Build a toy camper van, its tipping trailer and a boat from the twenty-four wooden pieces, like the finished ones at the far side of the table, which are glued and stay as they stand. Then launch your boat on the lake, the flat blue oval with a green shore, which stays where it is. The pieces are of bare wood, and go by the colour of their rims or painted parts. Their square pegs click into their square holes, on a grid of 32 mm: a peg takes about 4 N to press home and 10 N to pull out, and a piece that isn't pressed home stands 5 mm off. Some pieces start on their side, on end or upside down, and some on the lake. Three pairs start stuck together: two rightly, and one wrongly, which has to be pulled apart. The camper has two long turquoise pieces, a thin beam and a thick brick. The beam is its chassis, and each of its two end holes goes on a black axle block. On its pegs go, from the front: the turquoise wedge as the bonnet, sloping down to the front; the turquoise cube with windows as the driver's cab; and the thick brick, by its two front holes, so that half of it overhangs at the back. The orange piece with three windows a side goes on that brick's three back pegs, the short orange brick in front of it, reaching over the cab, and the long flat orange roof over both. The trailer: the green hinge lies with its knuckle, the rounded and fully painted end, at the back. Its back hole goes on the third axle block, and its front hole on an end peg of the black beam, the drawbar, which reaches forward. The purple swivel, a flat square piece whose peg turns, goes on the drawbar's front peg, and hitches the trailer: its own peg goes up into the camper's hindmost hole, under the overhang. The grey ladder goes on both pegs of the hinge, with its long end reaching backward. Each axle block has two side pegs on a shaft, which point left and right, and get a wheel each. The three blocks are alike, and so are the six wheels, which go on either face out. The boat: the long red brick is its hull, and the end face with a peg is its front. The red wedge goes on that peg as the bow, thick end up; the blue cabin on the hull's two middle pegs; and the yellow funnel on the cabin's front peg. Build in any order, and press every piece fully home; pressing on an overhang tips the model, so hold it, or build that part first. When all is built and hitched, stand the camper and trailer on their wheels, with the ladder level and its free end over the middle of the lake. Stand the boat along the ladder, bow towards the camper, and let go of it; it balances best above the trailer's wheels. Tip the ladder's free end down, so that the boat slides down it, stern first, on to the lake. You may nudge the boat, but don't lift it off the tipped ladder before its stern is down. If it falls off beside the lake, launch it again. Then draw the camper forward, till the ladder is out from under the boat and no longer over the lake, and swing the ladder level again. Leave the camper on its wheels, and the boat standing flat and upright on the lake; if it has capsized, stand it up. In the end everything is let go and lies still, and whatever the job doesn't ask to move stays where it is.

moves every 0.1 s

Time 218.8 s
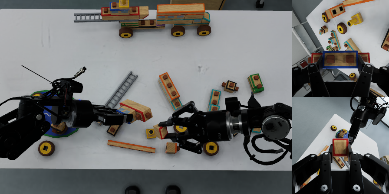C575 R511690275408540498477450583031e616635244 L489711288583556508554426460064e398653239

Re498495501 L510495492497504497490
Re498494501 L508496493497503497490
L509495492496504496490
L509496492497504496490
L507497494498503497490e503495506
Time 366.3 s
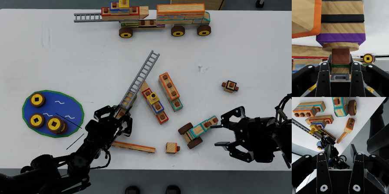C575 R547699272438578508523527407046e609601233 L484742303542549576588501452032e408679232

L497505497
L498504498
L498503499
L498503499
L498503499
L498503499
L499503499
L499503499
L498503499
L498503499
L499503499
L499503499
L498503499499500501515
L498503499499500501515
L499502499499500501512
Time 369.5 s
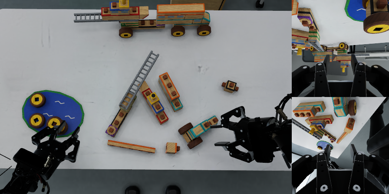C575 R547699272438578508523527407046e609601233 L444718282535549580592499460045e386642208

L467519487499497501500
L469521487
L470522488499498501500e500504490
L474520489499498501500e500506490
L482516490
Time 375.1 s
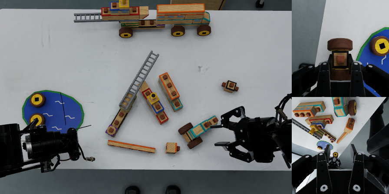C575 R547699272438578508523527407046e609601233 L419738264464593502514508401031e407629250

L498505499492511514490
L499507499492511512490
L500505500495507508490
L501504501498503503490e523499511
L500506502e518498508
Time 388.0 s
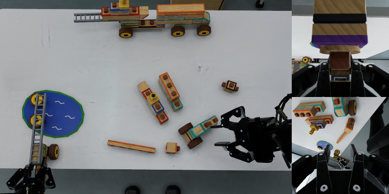C575 R547699272438578508523527407046e609601233 L419732258498556583600500503032e396650171

L500503499
L500503500
L500503501
L500504500
L500505500
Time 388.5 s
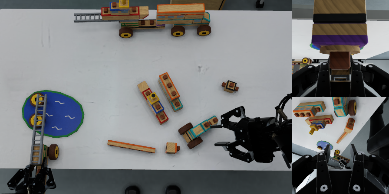C575 R547699272438578508523527407046e609601233 L419734258497557582600500503032e396652170

L500503500
hold
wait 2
L500503500503499500490
L500505499507499500490
L500507497508499500490
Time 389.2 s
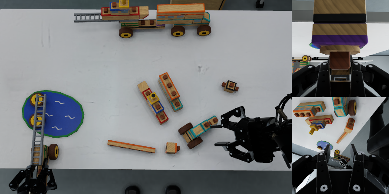C575 R547699272438578508523527407046e609601233 L419735258497551586600500503032e399655169

L499505498504499500490
L499506497
L499508496498500500490
L499507496
L499503498
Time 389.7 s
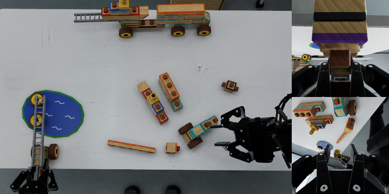C575 R547699272438578508523527407046e609601233 L419737257497549587600500504032e400658167

L499503498
L499503498
L499503498
L499503498
L499502498
L499502498
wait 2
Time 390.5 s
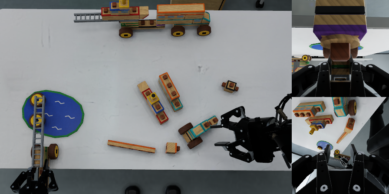C575 R547699272438578508523527407046e609601233 L419738257497550587600500504032e400657167

hold
hold
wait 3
L500485501
L501470502
L514471516503503500490
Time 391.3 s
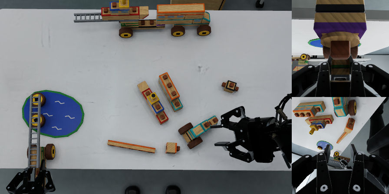C575 R547699272438578508523527407046e609601233 L418732257496551586600501504032e398653168

L524482525503505499490
L526484530505505499490
L526488532505505499490e505524504
L527494533505505498490
L527494534506504498490
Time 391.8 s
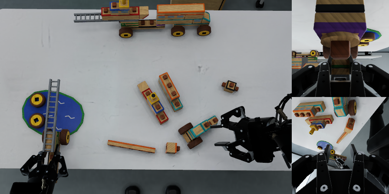C575 R547699272438578508523527407046e609601233 L430730269503549587600501496032e400662171

L517495522504503499490
L517495522504503499490
L523497527504504499490
L528495533505505499490
L518494523504503499490e500515518
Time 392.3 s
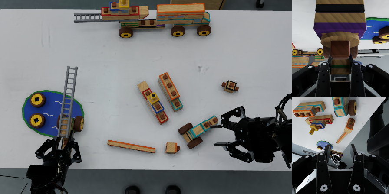C575 R547699272438578508523527407046e609601233 L440731280508546588600500490032e402673178

L518494522504503499490e500513520
L522497527504505500490
L526495533505505499490
L518494522504503499490
L519494521504503499490
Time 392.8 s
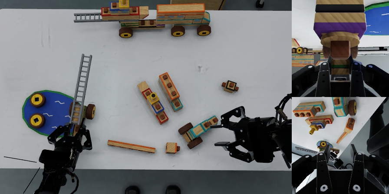C575 R547699272438578508523527407046e609601233 L448732291513543589599501485032e404681187

L523497526504504499490e503513528
L528495532505505498490e504514535
L517493522504504499490
L516495519503503499490
L517499520503503499490
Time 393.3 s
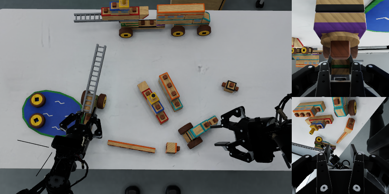C575 R547699272438578508523527407046e609601233 L457734301519541589598501479032e407686198

L519496520504503499490
L512494512503502499490e499500518
L511497510502502499490e497498518
L508499512503502500490
L508498511503502499490
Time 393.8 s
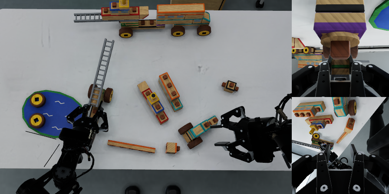C575 R547699272438578508523527407046e609601233 L461736306521539589597501477032e408688205

L509497507502502499490
L506497505
L505499503e499498510
L505500503e498498511
L503500504
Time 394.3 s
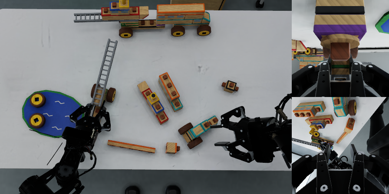C575 R547699272438578508523527407046e609601233 L462738307522539589597500476032e408688208

L502501503
L503500502
L502500501
L502500500
L502500500
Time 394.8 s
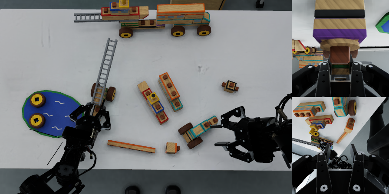C575 R547699272438578508523527407046e609601234 L462738308522538590597500476032e409688208

L502500500
L502500500
L502500500
L502500500
L502500500
L502500500
L502500500
L502500500
L502500500
L502500500
R506507510498507499500 L502500500501500500515
R513514520496513497500 L502500500501500500515
R517519525494515495506 L502500500500501500512
R517520526494515495506 L503496501
R517521526494515494508 L502496501
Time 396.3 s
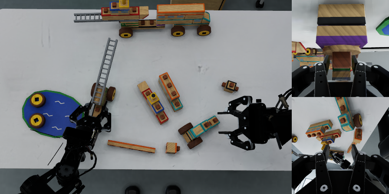C575 R554706284445582515501519402052e606603240 L463739307523538590597501475045e409688208

R517520525494516494505 L501497501e497497507
R510512514497509497500 L501498501e496496508
R510512514496508497500 L495493488499500501500
R514516523495513496500 L490489474
R510512515497509497500 L492494480
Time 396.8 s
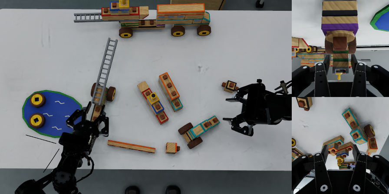C575 R561713294455587519480511403055e601607247 L461736302522538590597501475045e404684206

R510513514496509497506 L484499486491502503500
R514517522495514496506 L474498486484504505500
R510512515497508497500 L479495493491502505500
R509512514496508497500 L480496497492502505500
R514516522495514496500 L476500494486503505500
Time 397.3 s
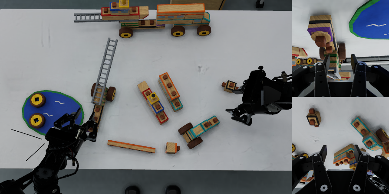C575 R567720303464591521461506408060e598611253 L451736297523558578595502470045e396674206

R509512514497509497500 L480496499492502505500
R509513513496508497500 L481497499491502505506
R514517522494513496500 L476501495485503505506e490478507
R509512516497509497500 L480496501492502505500e493485504
R508513514497508497500 L480497500492502505506
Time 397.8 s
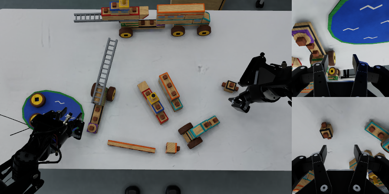C575 R573726312473594521445502417060e593619259 L442735295522574564594503465051e391664209

R513518521495513496500 L476501495486503506505
R509514515496509497500 L478498501492501505500
R504519511498506498500 L481497502493501504506
R504528514497507498500 L478501497488502505506
R504527511497506498500 L478498501490501505500
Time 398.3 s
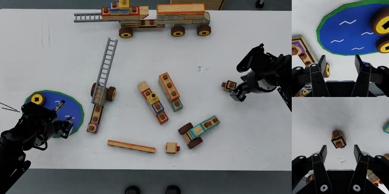C575 R577736320481596519432501427060e589630264 L432736294518587547591503460059e389657214

R501514505499503499500 L477498500489501505506
R499504501 L472499497485503506505
L468497500484503507500e501480526
L468497501485502508500e504479529
Re506503498 L469496502486502508500
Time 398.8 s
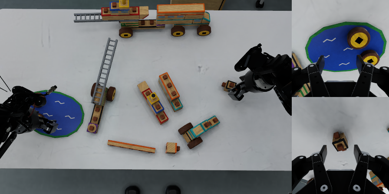C575 R577739321482597518431501427060e587633264 L419736290509598518589500454064e390651225

Re506503498 L474498502488502506500
L479497504492502505500
L485501505495502504500
L489506503496501502500
L492508501497500502500
